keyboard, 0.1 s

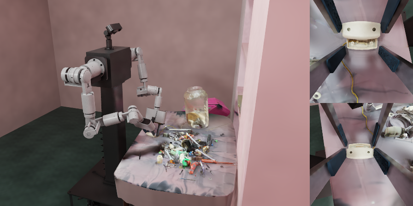R -39 878 1779, 33 78 53, 84 1 -54, 60. L -16 904 1818, -17 95 -26, -84 0 54, 73. Camera 919, 0 34 94, 100 0 0

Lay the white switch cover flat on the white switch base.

R> f2 s1 x5 L> x1
